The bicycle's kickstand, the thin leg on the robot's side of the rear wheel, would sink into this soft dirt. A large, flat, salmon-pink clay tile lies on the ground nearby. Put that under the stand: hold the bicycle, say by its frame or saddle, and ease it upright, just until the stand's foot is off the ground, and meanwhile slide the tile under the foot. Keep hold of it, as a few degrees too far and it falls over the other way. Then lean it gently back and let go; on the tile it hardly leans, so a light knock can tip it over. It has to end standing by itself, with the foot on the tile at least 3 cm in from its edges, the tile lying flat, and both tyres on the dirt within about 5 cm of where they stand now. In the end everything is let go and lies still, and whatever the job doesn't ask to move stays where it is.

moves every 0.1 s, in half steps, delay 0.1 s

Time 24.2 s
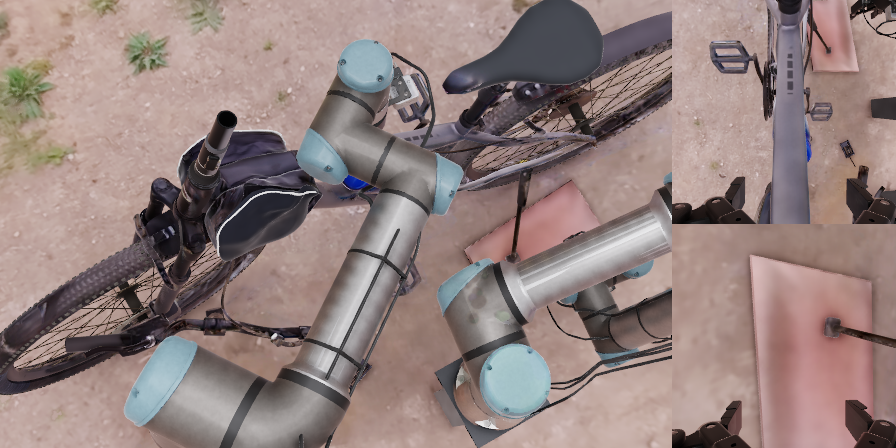C575 R639980350491598515447482583088 L509835372499600499541500409088

L515384463
L515408465
L510438474
L507462481
L504478489
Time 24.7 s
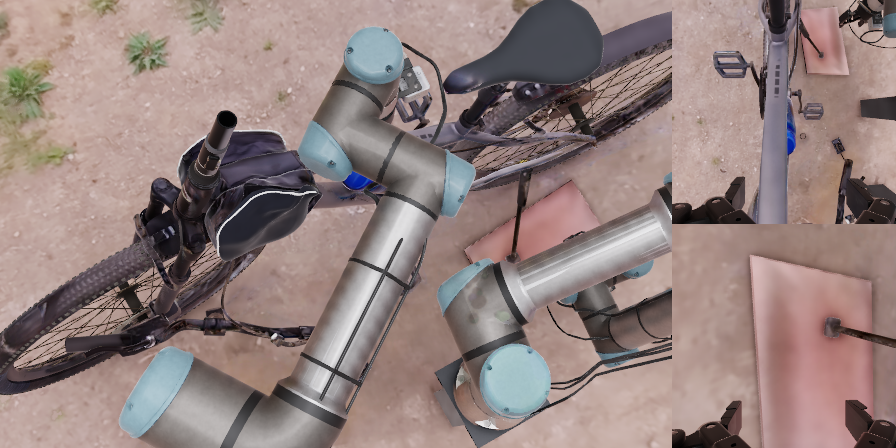C575 R639980350491598515447482583088 L511820367499600499541500409088

L502488494
L501494496
L501496498
hold
hold
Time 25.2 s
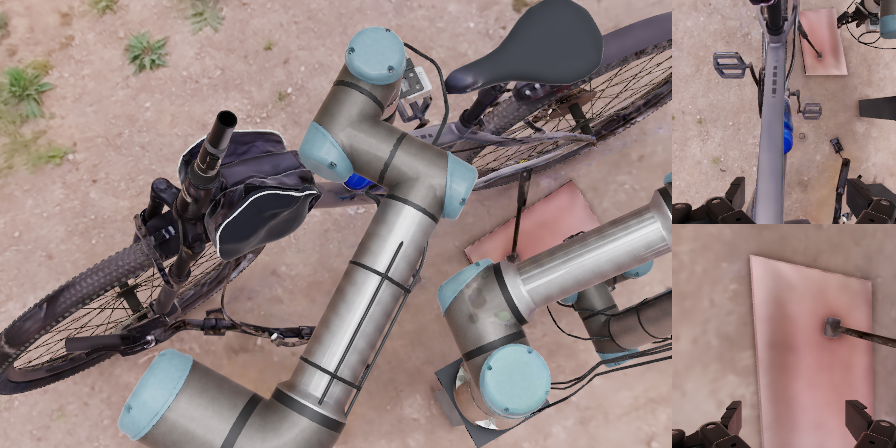C575 R639980350491598515447482583088 L511819366500600499541500409088

hold
hold
hold
hold
hold
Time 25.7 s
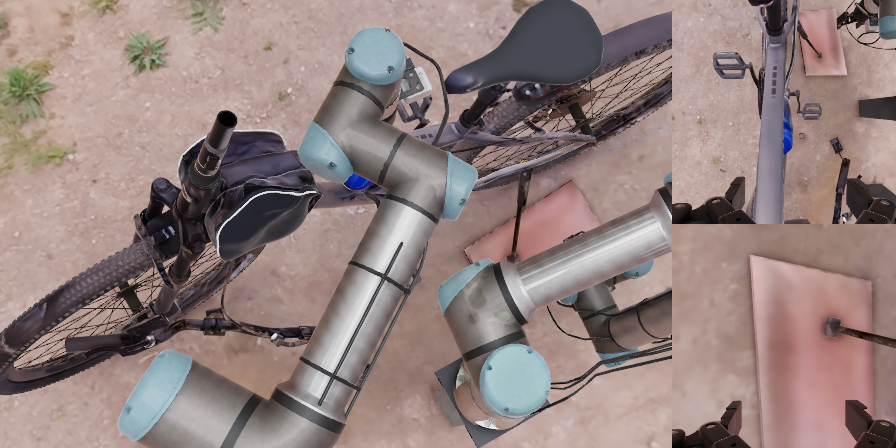C575 R639980350491598515447482583088 L511819366500600499541500409088

hold
hold
hold
hold
hold
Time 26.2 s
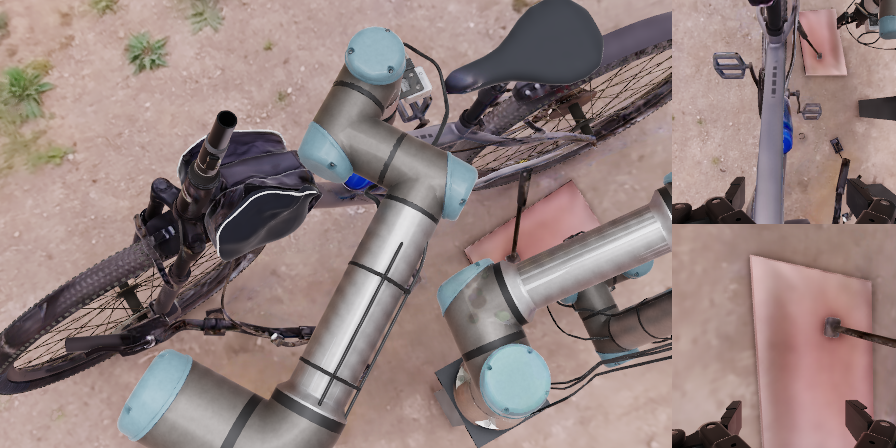C575 R639980350491598515447482583088 L511819366500600499541500409088

hold
hold
hold
hold
hold
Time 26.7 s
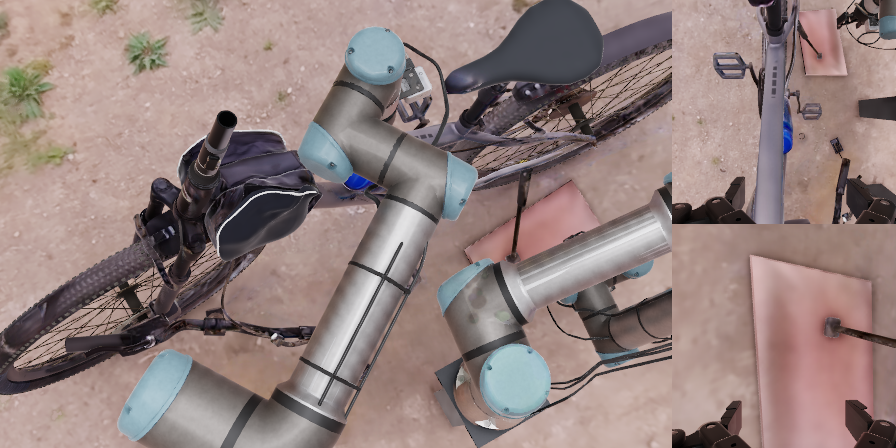C575 R639980350491598515447482583088 L511819366500600500541500409088

done
